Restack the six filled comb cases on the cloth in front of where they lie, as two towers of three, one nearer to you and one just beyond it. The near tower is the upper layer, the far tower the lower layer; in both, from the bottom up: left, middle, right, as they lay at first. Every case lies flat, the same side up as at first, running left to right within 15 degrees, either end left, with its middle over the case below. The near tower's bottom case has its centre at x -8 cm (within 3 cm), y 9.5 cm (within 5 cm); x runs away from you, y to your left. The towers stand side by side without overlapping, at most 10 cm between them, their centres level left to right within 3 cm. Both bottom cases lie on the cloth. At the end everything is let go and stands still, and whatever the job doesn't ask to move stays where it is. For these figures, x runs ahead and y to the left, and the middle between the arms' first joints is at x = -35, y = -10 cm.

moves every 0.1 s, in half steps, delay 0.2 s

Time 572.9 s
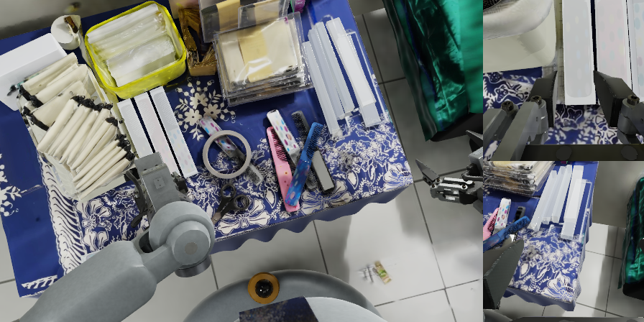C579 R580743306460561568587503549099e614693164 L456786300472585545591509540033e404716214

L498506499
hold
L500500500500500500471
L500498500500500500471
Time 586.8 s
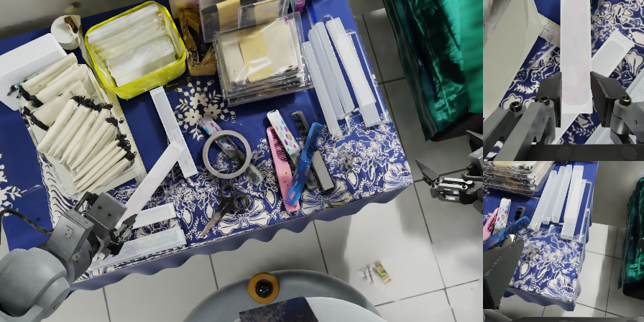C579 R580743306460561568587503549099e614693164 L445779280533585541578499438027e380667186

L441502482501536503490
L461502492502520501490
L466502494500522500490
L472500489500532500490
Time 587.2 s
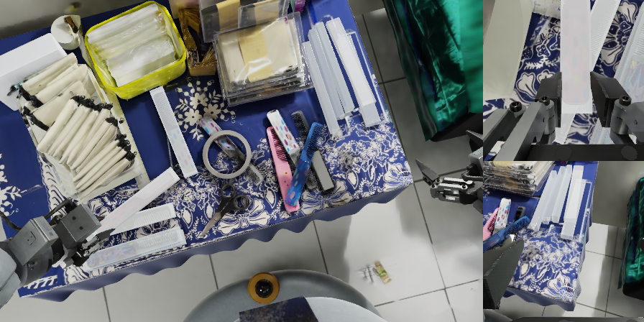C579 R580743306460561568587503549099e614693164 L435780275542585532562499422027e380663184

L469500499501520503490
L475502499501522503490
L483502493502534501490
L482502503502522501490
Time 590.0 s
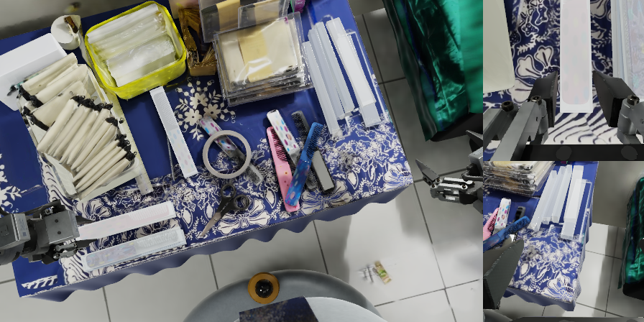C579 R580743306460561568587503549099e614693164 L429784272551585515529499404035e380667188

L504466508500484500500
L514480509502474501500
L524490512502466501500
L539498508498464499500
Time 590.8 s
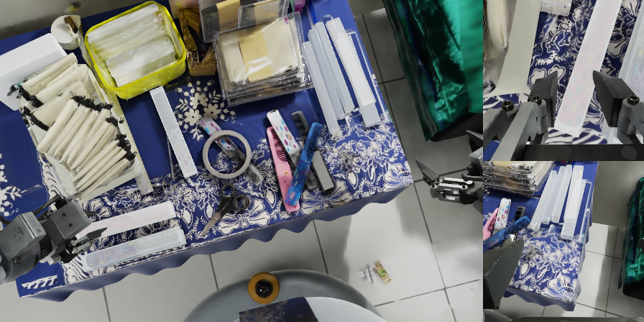C579 R580743306460561568587503549099e614693164 L435778277540585534565500424035e380663184

L573498523499466497500
L571498526501464498500
L571496528501464498500
L568496530501466498500
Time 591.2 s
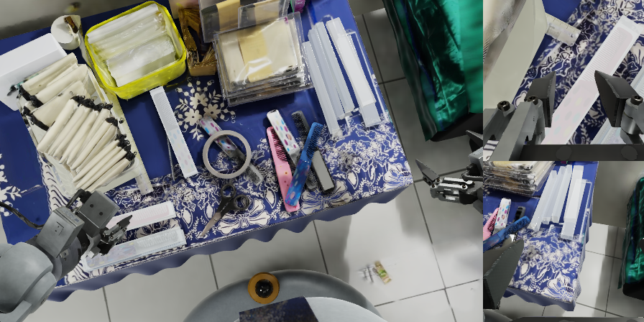C579 R580743306460561568587503549099e614693164 L447778283529585544583500445039e381670188

L565496533501466498500
L561498534501464498500
L558498535500464500500
L553500533500464500500
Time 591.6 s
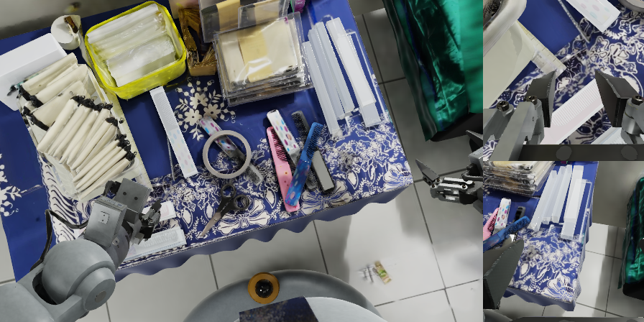C579 R580743306460561568587503549099e614693164 L459778290516585550595500469039e384686196

L548502536501464498500
L536508534501462498500
L527512535500462500500
L519514533500462500500e557562553
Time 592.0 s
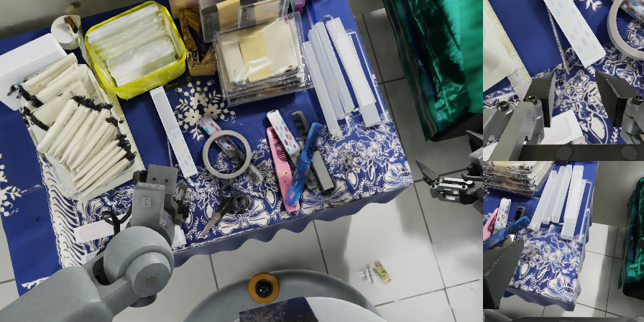C579 R580743306460561568587503549099e614693164 L469778297503585553600500496039e394704207

L512514535500462500500e555552551
L504510522499478502500
L500510519500480500500
L493510521500476500500
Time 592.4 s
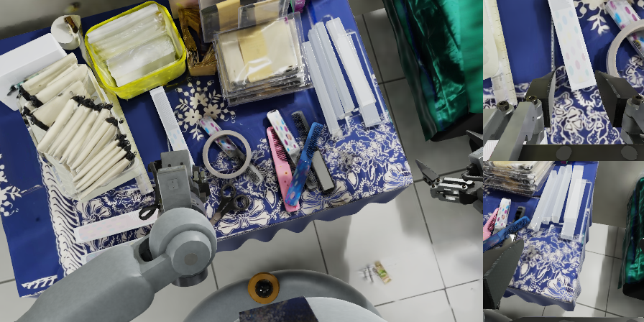C579 R580743306460561568587503549099e614693164 L472780303491585552598500518039e405716215

L502510521498476499500
L496508511498486499500
L497506510500488500500
L494506513500486500500
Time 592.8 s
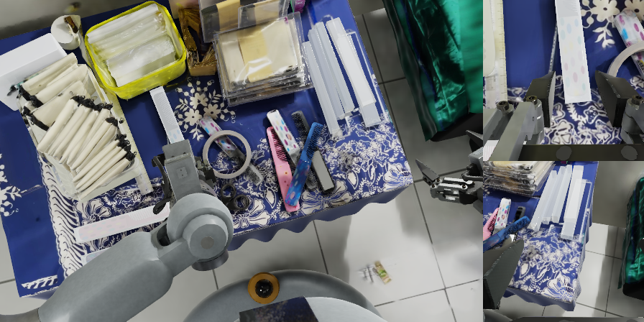C579 R580743306460561568587503549099e614693164 L472781306484585550595499532039e410721219

L498504512500488500500
L494508506500494500500
L496512505
L496512505
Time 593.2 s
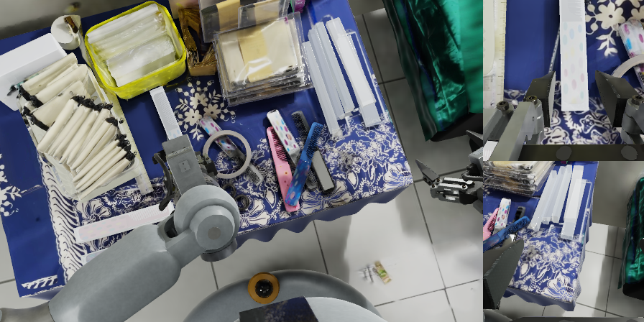C579 R580743306460561568587503549099e614693164 L472782308480585549592499538039e413722220

L497508501
L500504500
hold
hold
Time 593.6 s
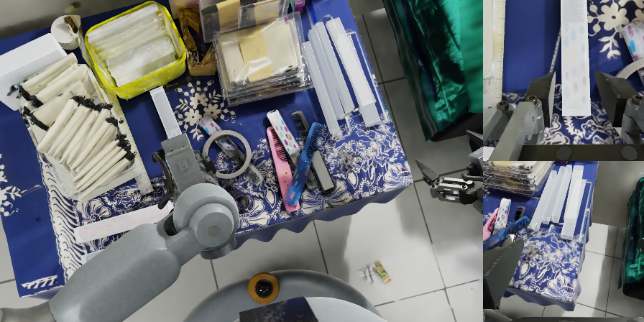C579 R580743306460561568587503549099e614693164 L471784309480585549592499539039e413722220

L500508500
L499514502
L499514502
L500514500
L500516500
L499514497499498502496
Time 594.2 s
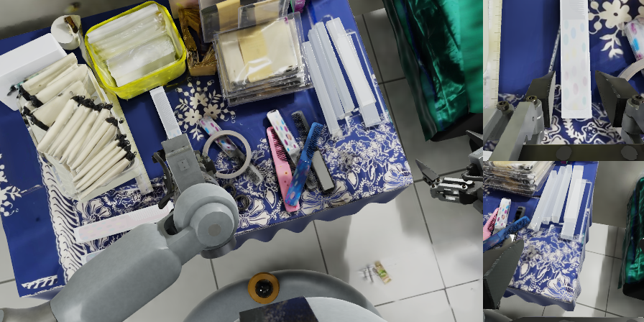C579 R580743306460561568587503549099e614693164 L471786309480585549592499539039e414723220

L498510499
L500504500500500500461
L498502499500500500463
L498500499500500500474
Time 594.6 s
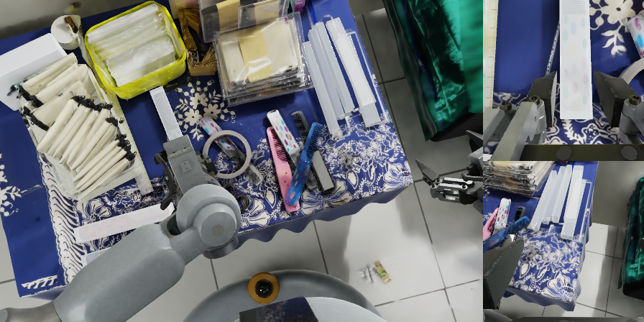C579 R580743306460561568587503549099e614693164 L471788309480585549592500539027e414723220

L500500500500500500474
L500500500500500500474
hold
L500486500
L500474500
L503454497500504500490
L505444491500506500490
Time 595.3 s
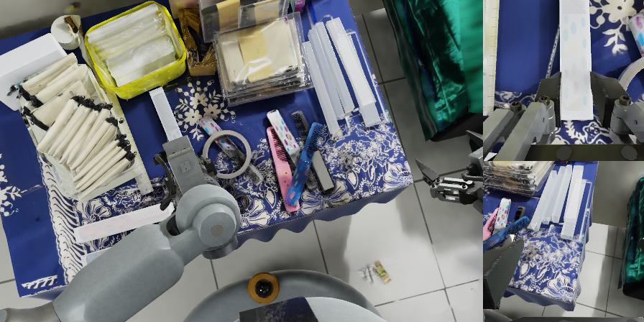C579 R580743306460561568587503549099e614693164 L471786308479585548592500539027e413723220

L507452485503518499490
L508464480503528499490
L501480471500534500490
L504484468501540498490
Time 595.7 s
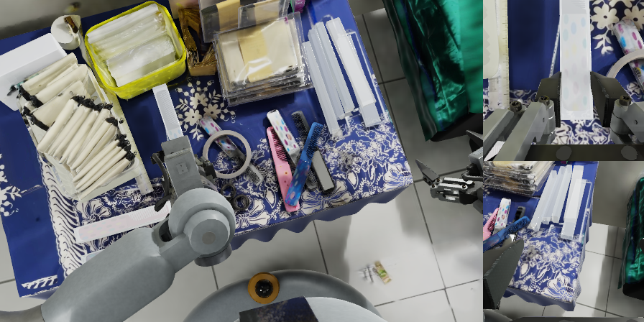C579 R580743306460561568587503549099e614693164 L471778305485585550596500529027e408718218

L490490465500540500490
L486492464500540500490
L477494466502540501490
L468496463502540501490
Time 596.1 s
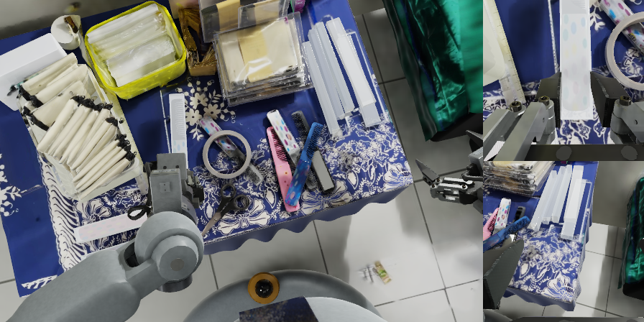C579 R580743306460561568587503549099e614693164 L470777298500585552600499500027e396705209

L460498460500540500490e442392457
L455496463500540500490e450390457
L446496466499540502490
L442500463499538502490
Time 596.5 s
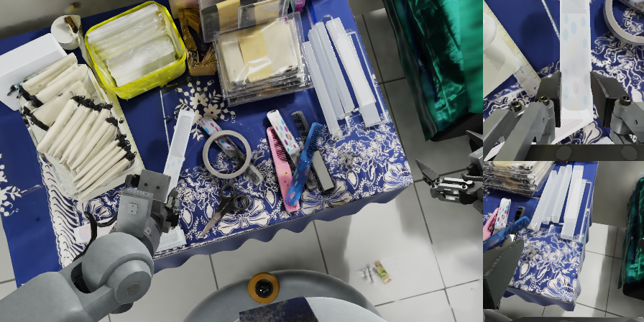C579 R580743306460561568587503549099e614693164 L462776291516585551596499471027e385687199

L435502465499538502490
L433502465499538502490
L430502470499536502490
L432502470499536502490
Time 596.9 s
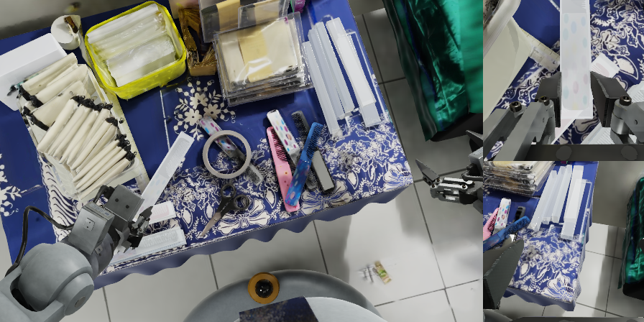C579 R580743306460561568587503549099e614693164 L451776283530585544583499444027e380670189

L432502475499538502490
L436502478499536502490
L454502492499520502490
L462500494502520501490
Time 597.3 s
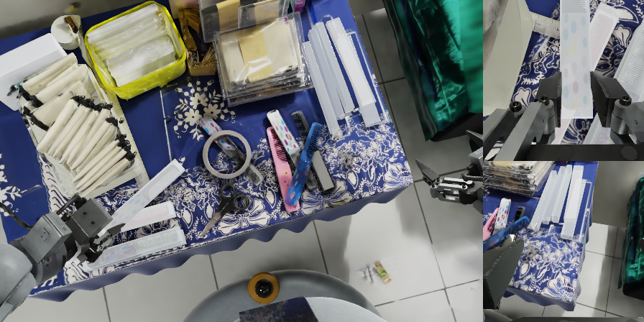C579 R580743306460561568587503549099e614693164 L440776276542585533563499423027e380662184

L468500490503530499490
L464502495501522503490
L469502499501524503490
L480500496500530500490
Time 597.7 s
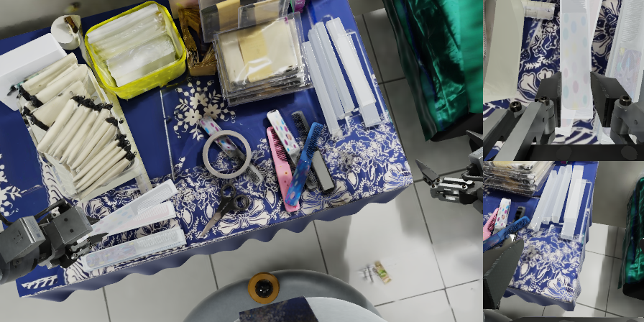C579 R580743306460561568587503549099e614693164 L433777274546585526550499413027e380661184

L479502502500520500490
L486504506502516501490
L493508502502518501490
L496510505500510500490
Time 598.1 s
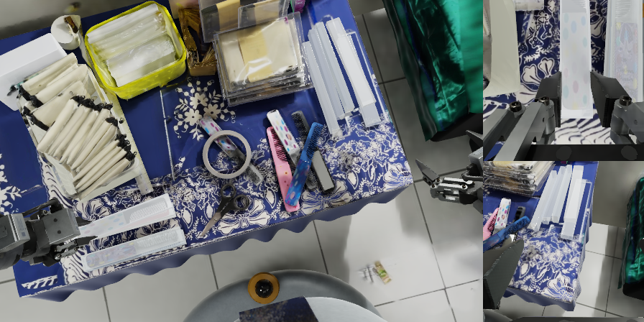C579 R580743306460561568587503549099e614693164 L430777272550585517534499406027e380663186

L496512505
L497510503
L497510501
L499510502
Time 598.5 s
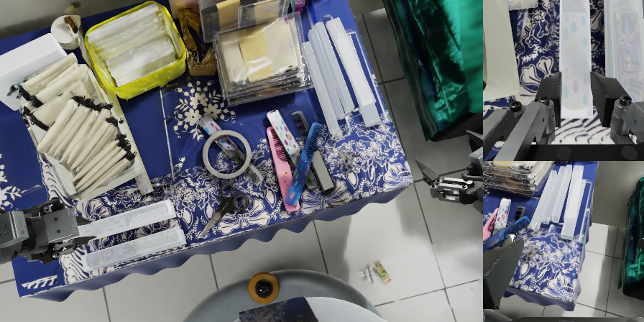C579 R580743306460561568587503549099e614693164 L430779273551585515530499404027e380665188

L499508502
hold
hold
hold
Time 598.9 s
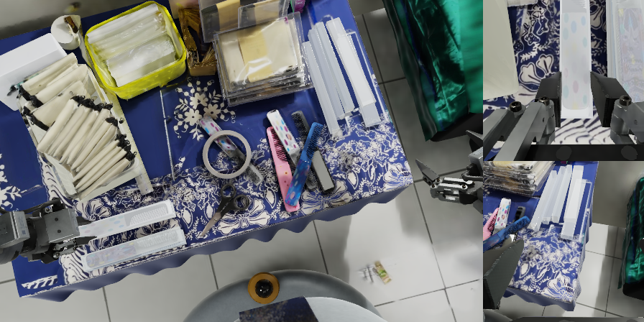C579 R580743306460561568587503549099e614693164 L430780273551585515530499404027e380666188

L500502500500500500514
L500502500500500500509
L500500500500500500507
hold
hold
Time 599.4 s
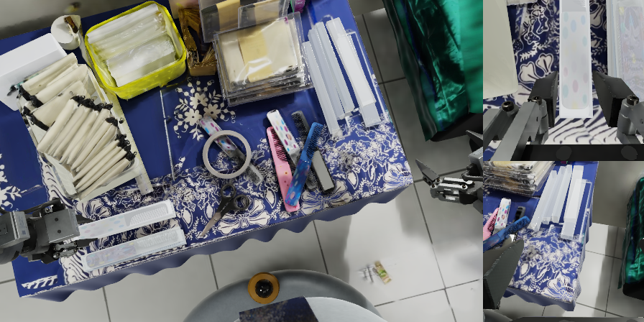C579 R580743306460561568587503549099e614693164 L430781273551585515530499404035e380665188

hold
L500484500
L500468500
L497448497
L495436488
L488432477502500501515
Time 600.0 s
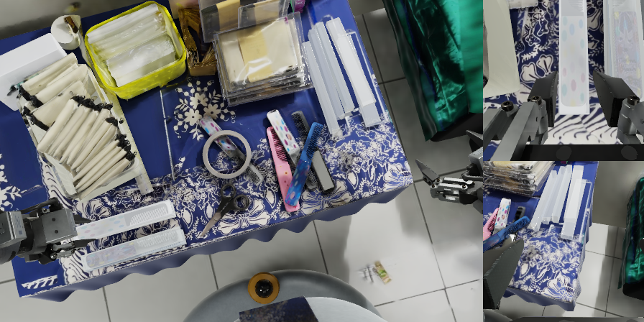C579 R580743306460561568587503549099e614693164 L429775272551585515530499405035e380662185

L487432469502500501515
L490448472500502500511
L493464481
L499484491
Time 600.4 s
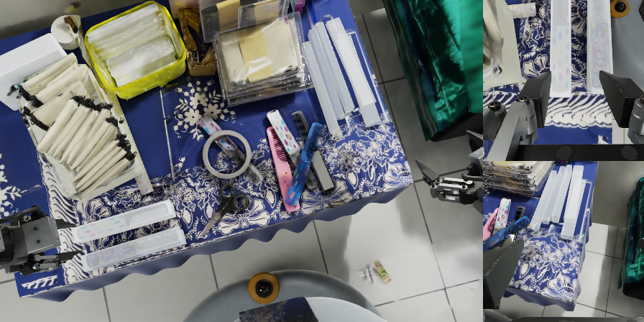C579 R580743306460561568587503549099e614693164 L426763267550585515530499405049e381655178

L499494497
L504498501
hold
hold
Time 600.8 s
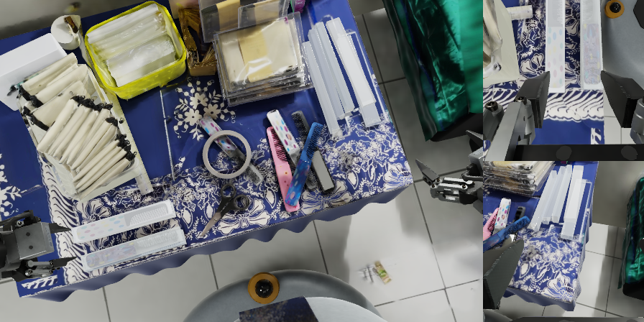C579 R580743306460561568587503549099e614693164 L426761265550585515529499404049e382653176

hold
hold
hold
hold
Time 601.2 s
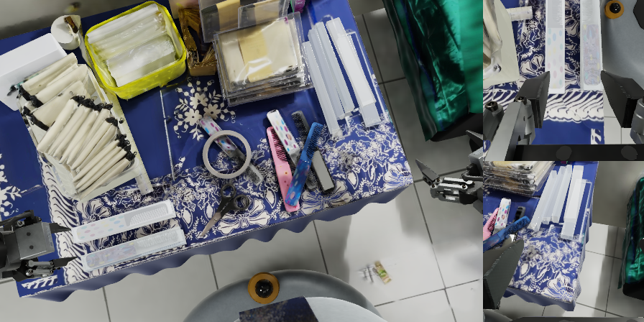C579 R580743306460561568587503549099e614693164 L426761266551585515529499404049e382653176

hold
hold
hold
hold
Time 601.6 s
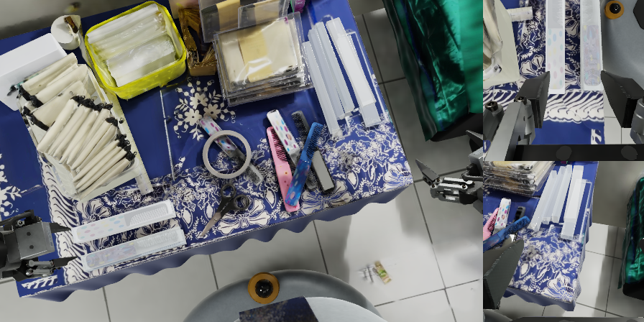C579 R580743306460561568587503549099e614693164 L426761266551585515529499404049e382653176

hold
hold
hold
hold
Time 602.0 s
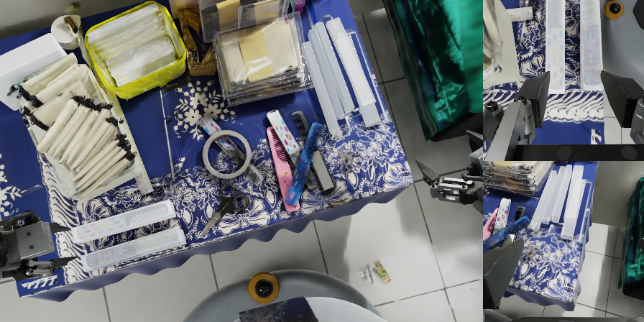C579 R580743306460561568587503549099e614693164 L426761266551585515529499404049e382653176

done
